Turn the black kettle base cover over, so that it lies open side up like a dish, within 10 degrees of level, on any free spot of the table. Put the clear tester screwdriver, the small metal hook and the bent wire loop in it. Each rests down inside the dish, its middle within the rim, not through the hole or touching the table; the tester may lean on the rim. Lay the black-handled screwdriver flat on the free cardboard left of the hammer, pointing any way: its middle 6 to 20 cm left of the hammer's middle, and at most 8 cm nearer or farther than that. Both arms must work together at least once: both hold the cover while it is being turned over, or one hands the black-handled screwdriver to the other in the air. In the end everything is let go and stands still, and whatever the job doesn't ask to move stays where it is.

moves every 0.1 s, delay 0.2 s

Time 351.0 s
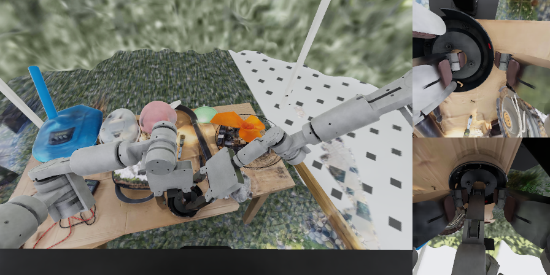C550 R480689324437576486516496401078e611551326 L463701322494600493401493485083e394609308 E500550

R496503500
R496503500
R497502500
R498502501
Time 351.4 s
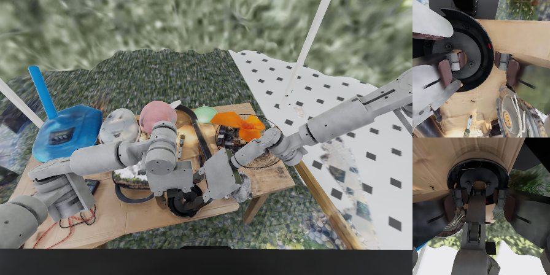C550 R478691324437576486516496401078e609552326 L463701322494600493401493485083e394609308 E500550

R497502501
R497502500
R497502499
hold
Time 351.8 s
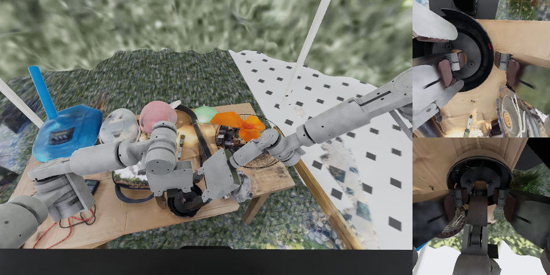C550 R477692325437577486516496401078e608553327 L463701322494600493401493485083e394609308 E500550

R499500500
R499501500
R499502500
hold
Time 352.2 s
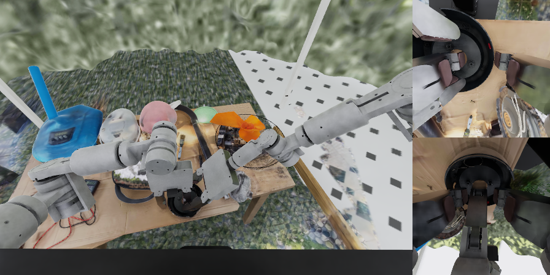C550 R476692324437576486516496401078e607554327 L463701322494600493401493485083e394609308 E500550

R500501500
R500501501
R500502500
hold
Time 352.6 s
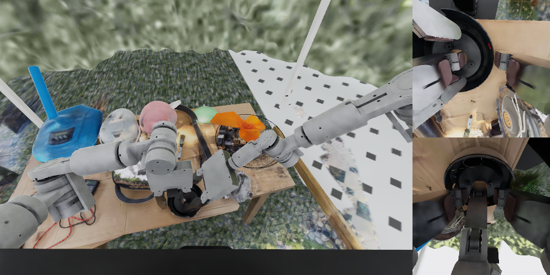C550 R476693325437577486516496401078e607555327 L463701322494600493401493485083e394609308 E500550

R500501500
R500501501
R499502500
hold
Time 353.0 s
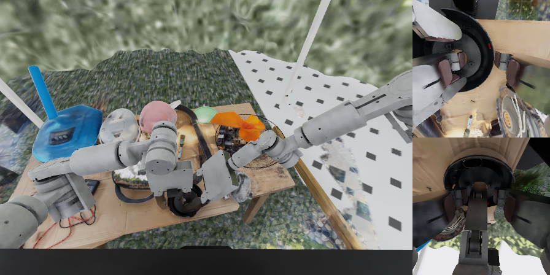C550 R476694324437576486516495401078e607555327 L463701322494600493401493485083e394609308 E500550

R500501500
R500501500
R500501500
R500502500
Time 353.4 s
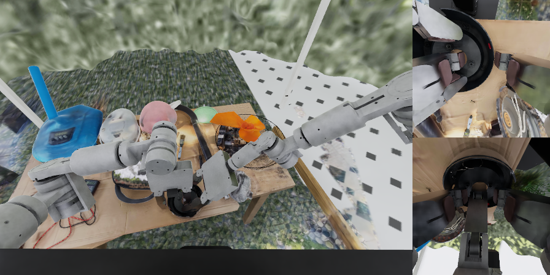C550 R476694324437576486516495401078e607556327 L463701322494600493401493485083e394609308 E500550

hold
hold
hold
hold
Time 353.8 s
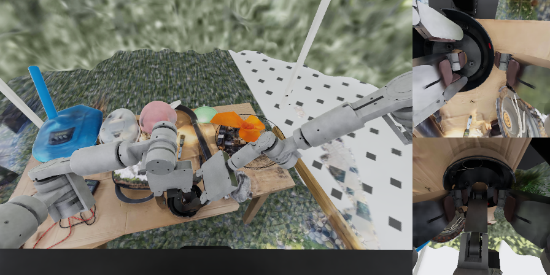C550 R475695324437576486516496401078e607557327 L462701322493600493401492485083e394609308 E500550

hold
R500500501
R500501500 L500499500
L500498500
R500501500
hold
R500501500 L500498500
L501497500
L501497500
L500497500
L500497500
L501497501
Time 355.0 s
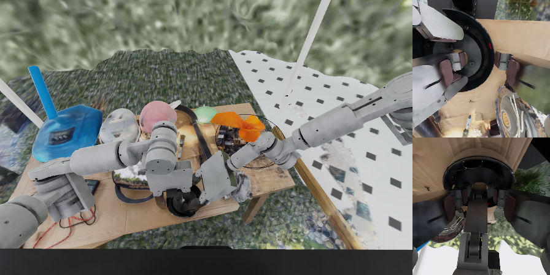C550 R474695324436576486516496401078e606557327 L462700322493599493402492485083e394609308 E500550

R500500500 L500500500
R500500500 L500500500
hold
hold
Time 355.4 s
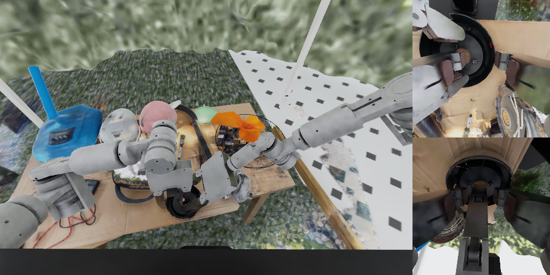C550 R475695324437576486516496401078e607557327 L463700322494600493401493485083e394609309 E500550

hold
R502495500
R504490501 L499501500
R506486502 L498501499
R507483502 L498501499500499500500
R516478506 L495500497500496500500
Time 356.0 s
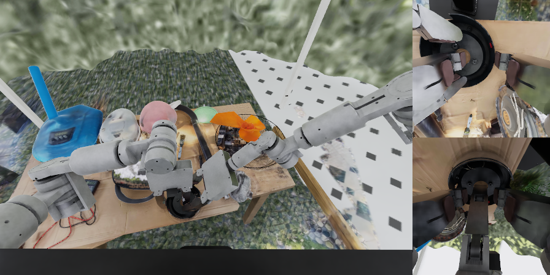C550 R476693325437576487516496401078e608555327 L463700322494600493401493485083e394609309 E500550

R524474509 L492499495500494500500
R528473512 L491500495500494500500
R529472513 L491500495500494500500
R527477515507493498500 L491500495500494500500
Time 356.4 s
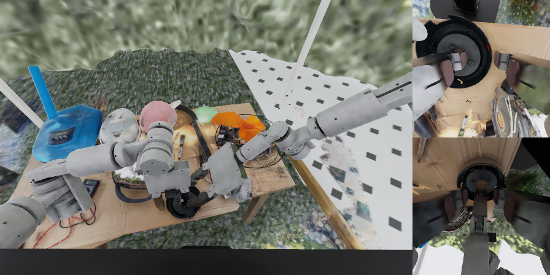C550 R484684327437576486516495401078e614545325 L461700321494600493402493479083e392610308 E500550

R525481517513487497500 L491500495500494500500
R522487519519477495508 L491500494500494500500
R519492520524469493508e473466493 L491500494500494500500
R517494523524466492509e467469493 L494496496500496500500
